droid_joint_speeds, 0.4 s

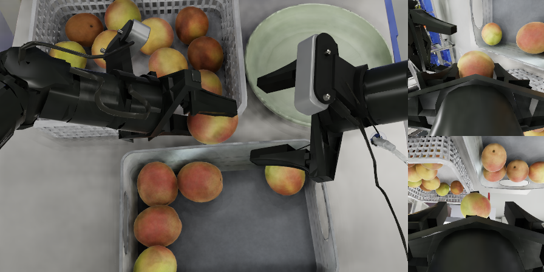R joints 11 94 -68 60 60 -102, 323 -57 164, 14 79 -60, -99 11 -9, 79. L joints -20 100 -68 -69 52 20, 335 8 147, 15 -83 -53, 6 54 -84, 49. Camera 3 1 726, 47 2 -88, 1 -100 -2

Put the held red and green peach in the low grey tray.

[0.00, -0.01, 0.01, 0.00, -0.01, -0.01, 0.05, 0.00, 0.00, 0.00, 0.01, -0.01, 0.00, 0.47]
